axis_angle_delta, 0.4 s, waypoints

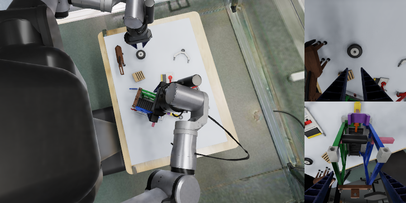R 243 82 160, -29 17 -94, -49 -87 0, 102. L 253 379 106, -1 0 -100, 100 0 -1, 29. Camera 211 -50 995, 4 16 -99, 97 -24 0

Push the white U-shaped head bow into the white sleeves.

right position: 0.2 -0.1 2.2; rotation: -0.44 0.33 -0.83 0.2; gripper: 10.3
left position: 0.9 -0.2 -0.3; rotation: -0.08 -0.20 0.98 5.4; gripper: 2.6
